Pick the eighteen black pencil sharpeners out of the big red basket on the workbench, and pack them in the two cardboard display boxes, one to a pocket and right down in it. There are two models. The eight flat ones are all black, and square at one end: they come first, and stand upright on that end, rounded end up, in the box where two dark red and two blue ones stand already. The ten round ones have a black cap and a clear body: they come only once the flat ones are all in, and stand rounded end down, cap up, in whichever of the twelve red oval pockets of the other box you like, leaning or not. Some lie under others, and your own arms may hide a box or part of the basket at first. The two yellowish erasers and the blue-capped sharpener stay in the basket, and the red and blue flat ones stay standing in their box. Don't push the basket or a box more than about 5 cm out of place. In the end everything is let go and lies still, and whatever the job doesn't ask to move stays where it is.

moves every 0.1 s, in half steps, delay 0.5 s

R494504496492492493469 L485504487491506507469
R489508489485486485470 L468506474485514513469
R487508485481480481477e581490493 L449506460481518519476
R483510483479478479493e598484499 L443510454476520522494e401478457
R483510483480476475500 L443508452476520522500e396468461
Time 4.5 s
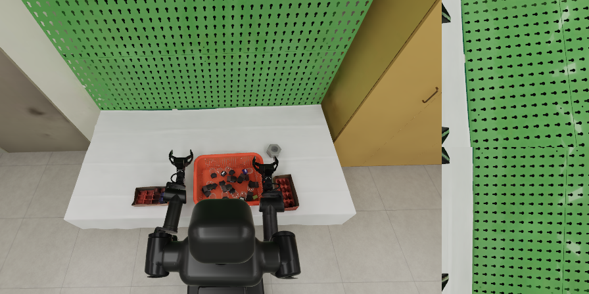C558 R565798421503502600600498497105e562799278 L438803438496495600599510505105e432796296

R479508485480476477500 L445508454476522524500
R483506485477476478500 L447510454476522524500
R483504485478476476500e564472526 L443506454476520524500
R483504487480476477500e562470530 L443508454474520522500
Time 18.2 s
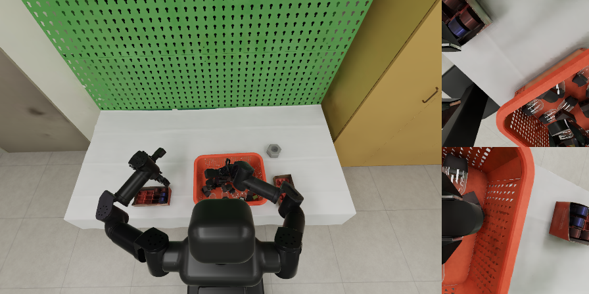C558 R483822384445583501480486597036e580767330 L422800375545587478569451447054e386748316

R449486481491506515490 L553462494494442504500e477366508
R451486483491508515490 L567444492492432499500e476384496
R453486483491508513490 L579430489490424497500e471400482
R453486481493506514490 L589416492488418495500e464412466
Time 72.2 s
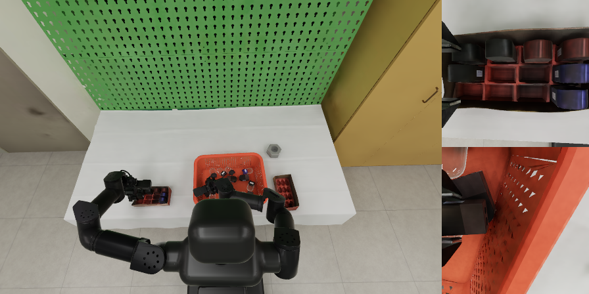C558 R479845387472591532466460585040e565774328 L372831371500600500500500400054e373728299

R498404500514486497490 L535468514498492498500
R498426498512486495490 L529482510496494500500
R490452505518480493490 L535480512496492498500
R481472509525472490490 L541478513494490498500
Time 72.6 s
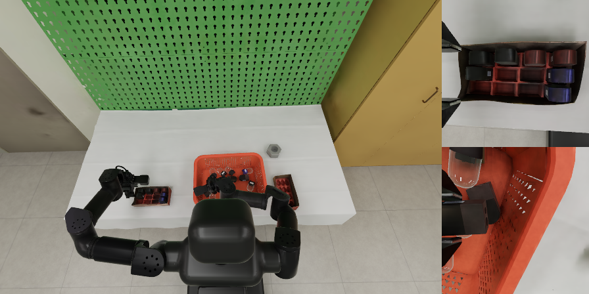C558 R482832383473591530466462586040e570771330 L374817372500600499503499400054e372727293

R480486507525470488490 L545476515494490498500
R479488509525470488490 L547478515494490498500
R479492509525468488490 L545478513494490498500
R477492510525468486490 L547478513494490498500e512496529
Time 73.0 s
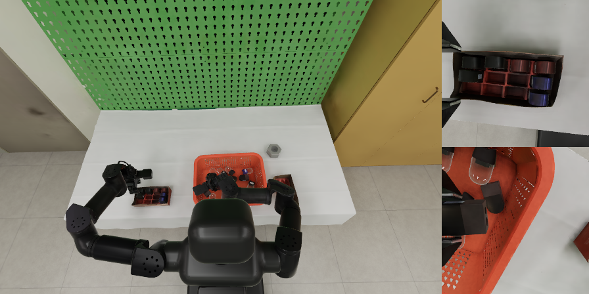C558 R482815381473590534457457579040e573763335 L380811374502600497510496401054e372725295

R479492511525470486490 L545478513494490498500e512496529
R477490510525470488490 L549484511492490497500
R477492510525470488490 L545482511492488497500
R477490510525470488490 L545480513494490498500
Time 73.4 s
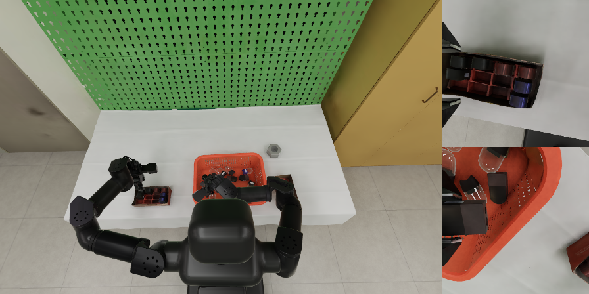C558 R478814382472586543438450560040e574758338 L388807376505600493518492402054e374722301

R477490510525468488490 L543480515494490498500
R477490510525468488490 L545480515494488498500
R477492510525470486490 L545480515494488498500
R477492508525470486490 L545482515494488498500
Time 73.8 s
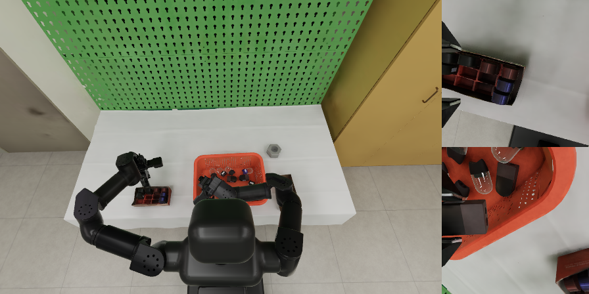C558 R474813383470581550423448536040e572753340 L397803379507599488527487405054e377720307

R477490508525470488490e489484507 L545486515494488498500
R477490510525470488490e492488505 L545486515494488498500
R475492508523470488490 L545488515494488498500
R475492508523470488490 L545490517494488498500
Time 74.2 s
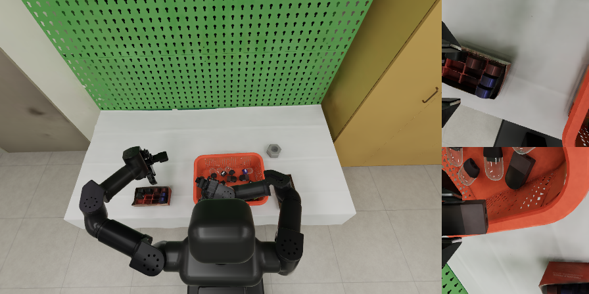C558 R469813384465575556413452509040e571748343 L406799381511598484535482408054e381718314

R477490510525468488490 L547492517494488498500
R477492508525468488490 L547492515494488498500
R477492508525470488490e488490503 L547490515494488498500
R477492508525470486490e488494503 L547490515494488498500
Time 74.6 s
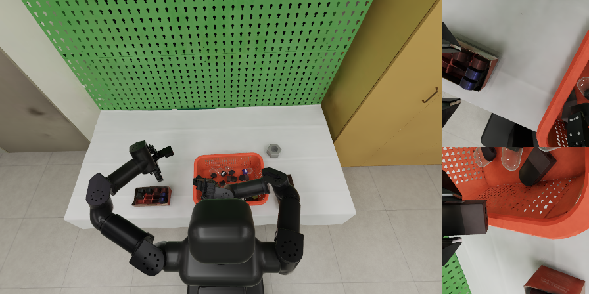C558 R465812385459569560409461483040e569744344 L415796384514597481543476413054e386716321

R475492508523470488490 L549492515494488498500e534510532
R473490508525470488490 L547492515492488497500
R477490508525470488490 L549492513492488497500
R476492506525468488490e488492503 L549492513492486497500
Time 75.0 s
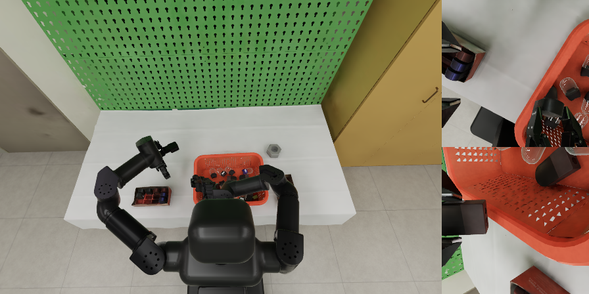C558 R461812386452563560413475457040e566740346 L424795386518596478550472418054e392716327

R485492507515482493490e498506500 L549492515494488496500
R492492503 L547494515494488496500
R496492502 L547504509494488498500
R496494502 L546514505494490498500
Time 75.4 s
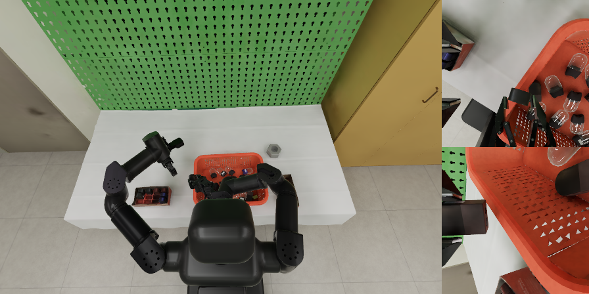C558 R456812387444558559423491436040e563738346 L433793389522594475557467425054e398717334

R496494502 L536516500496492498500
R496494502e508518497 L522518497e517498509
R498496502e510522495 L514518495e510492505
L502514498
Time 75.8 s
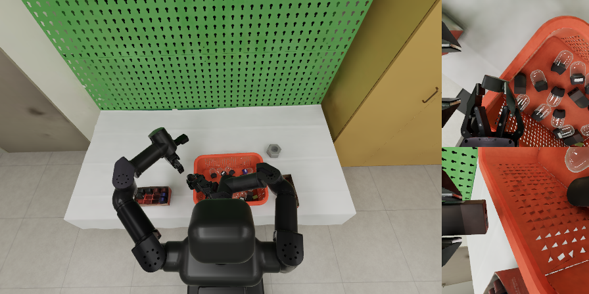C558 R454811388441556557430500428040e562737346 L443792392526593473563462432054e406718339

L504512498
L506514496
L508514495
Re508520495 L508512495e508492503
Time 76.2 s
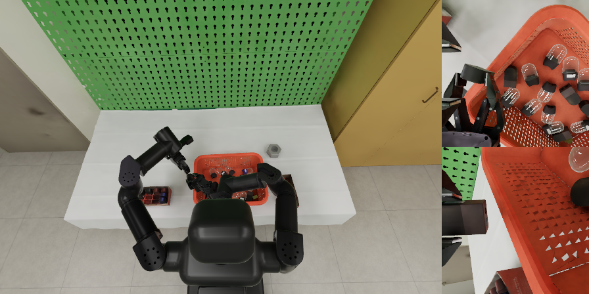C558 R454810388440556557431500428040e563739346 L450795392529591472565460436054e410720341

Re508522495 L508512495498500500500e510488503
L496504502
L498498502
hold
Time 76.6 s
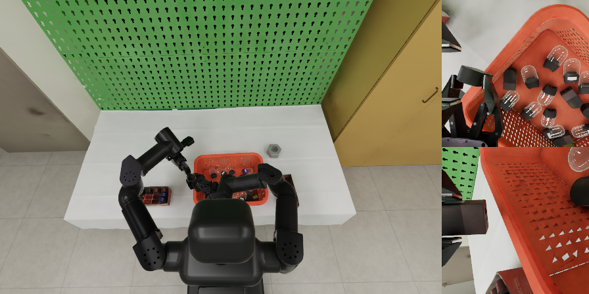C558 R454811388440556557431500428040e563740346 L450798391528592473565461435054e411720342

hold
hold
hold
hold
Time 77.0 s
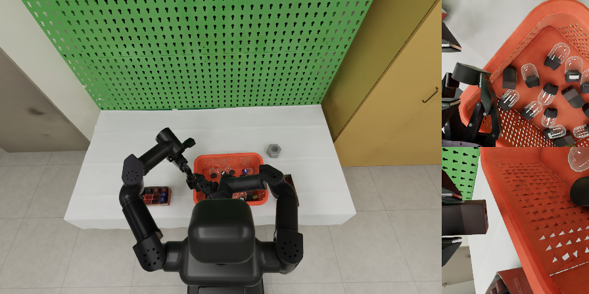C558 R454811388440556557430500428040e564742345 L451800390528592472565460436054e412719342

hold
hold
L500504500505512492483
L500510498511524487483
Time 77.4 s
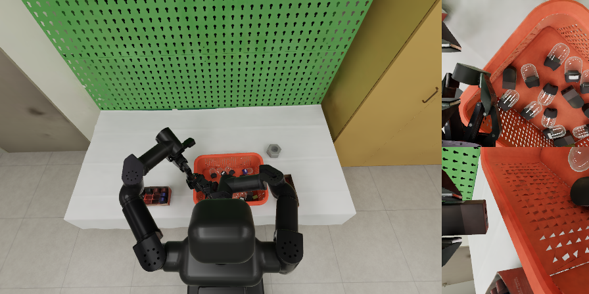C558 R454810388440556557431500428040e564742345 L451800391528592472565460436054e411719342

L496512494513530487488
L498512494513530487500
L500512494509524489500
L499512492507518490500
L501514492502510496500
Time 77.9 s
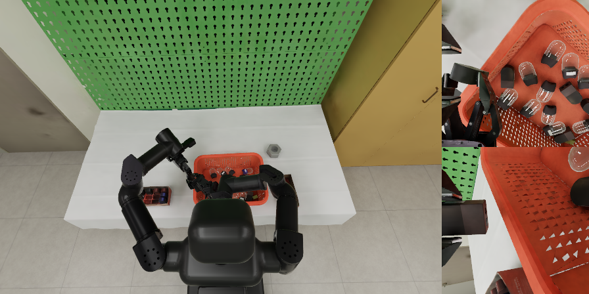C558 R454810388440556558431500428040e564742345 L452800391530591473560460431045e410719341

L503516492
L506516494
L506516496
L506514496
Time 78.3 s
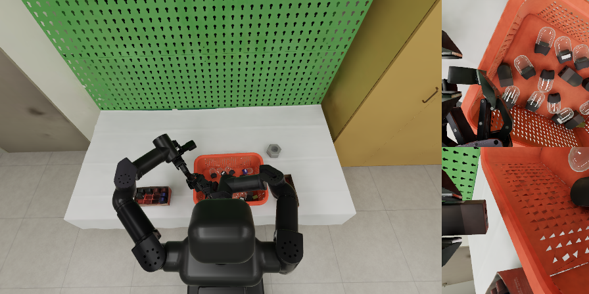C558 R454810388440556558431500428040e564742345 L452802391533591475542462418038e404720338

L506514496
L504510496
L504506498
L502504498
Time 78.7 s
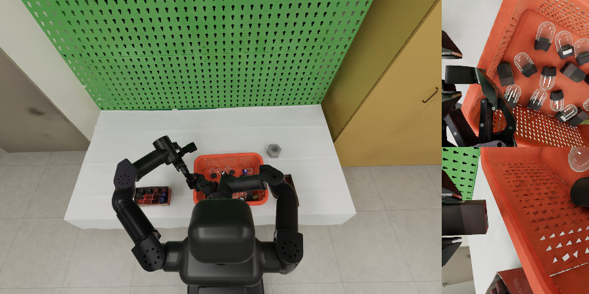C558 R454810388440556558431500428040e564742345 L452805389533591474540461417038e403721338

L502504498
L502502498
L502502498
L502502498
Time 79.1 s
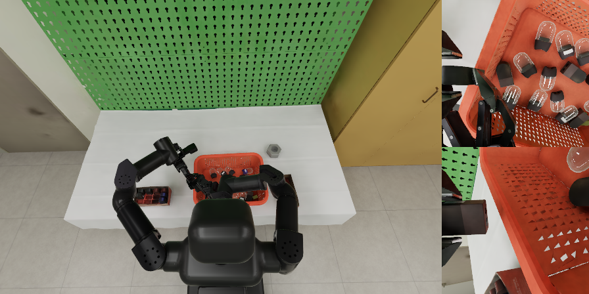C558 R454811388440556557430500428040e564743345 L453807389533591474540462417038e404722338

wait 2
L502502498500500500462
L502502498500500500462
L500502498500500500474
L500502496500500500478
L500502496500500500478
L500502496498500500478
L500502496
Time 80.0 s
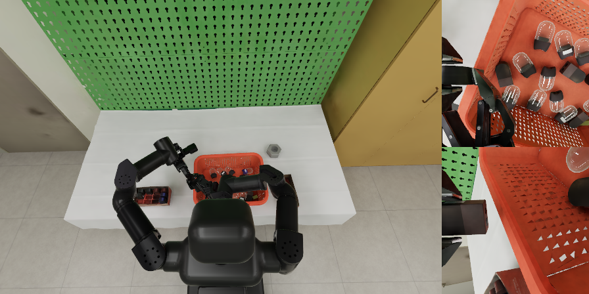C558 R454811388441556557430500428040e564743345 L453807389533591474540462417024e404722338

hold
L500502496
L500502496
L500502496
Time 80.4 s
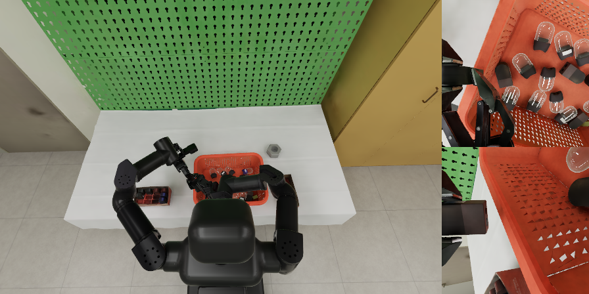C558 R454811388441556557430500428039e564743345 L453807389533591475540462416022e403722338

L500502496
R498498500502500500515 L500502496
R500498500502500500515 L500502496
R500500498500500500513 L500502496
R507514492496500498505
R506514494
R504510496
R502508496
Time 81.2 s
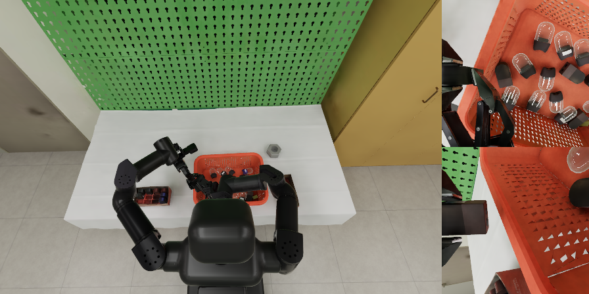C558 R454810388440555558430500428044e564742345 L453807389533591474540462417022e403722338

R515494489
R526482478500500498500
R542480479498496494500 L480484501502502502490
R551482481497490490500 L462468503504506502490
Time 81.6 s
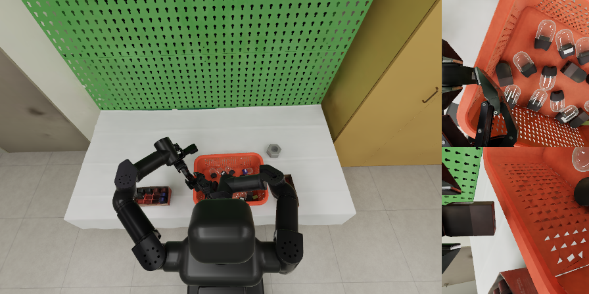C558 R454810388440555558430500428053e565742345 L453807389533591474540461417022e404722338

R560496500495488486500 L442472500510508505490
R559508512493484483500e538470497 L434486492512510507490
R561516522493484482500e528472498 L431496481510512507490
R558516530493486482500 L433500481510512507490
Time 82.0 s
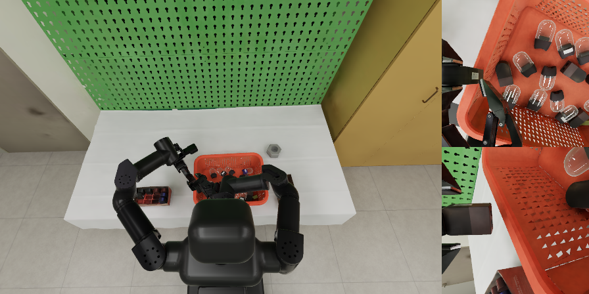C558 R457809385441557557431500428053e568741345 L453807388533591474539461417022e403722337

R556518530493484480500 L433502481510512507490
R558520530493484480500 L433502479510512507490
R558518530493484480500 L433502479509512509490
R560520530493484480500 L433502479509512509490
